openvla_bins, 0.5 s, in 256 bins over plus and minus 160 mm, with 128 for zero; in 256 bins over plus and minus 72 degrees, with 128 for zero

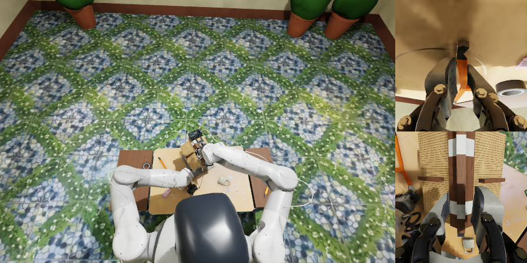R 16 101 1142, -26 0 97, 88 -42 24, 27. L -131 322 1305, -21 29 93, -67 65 -35, 11. Camera 1324, 2 -46 -89

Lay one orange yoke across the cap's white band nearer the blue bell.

128 128 128 128 128 128 56 128 128 128 129 128 128 0
